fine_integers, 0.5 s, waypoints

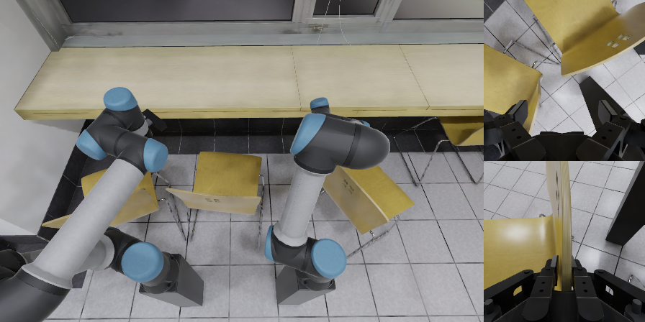R 474 -451 60, -49 -32 -81, -38 91 -13, 12. L 338 299 316, 2 0 -100, -67 -75 -2, 85. Camera -187 -21 1090, 54 0 -84, -2 -100 -1
47396,-45076,6035,4522,-25052,3188,1244,33791,29886,31591,-29262,11184,-336,8489

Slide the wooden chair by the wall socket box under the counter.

46230,-43056,6235,5325,-24973,3436,2,33787,29888,31583,-29263,11185,-334,8489
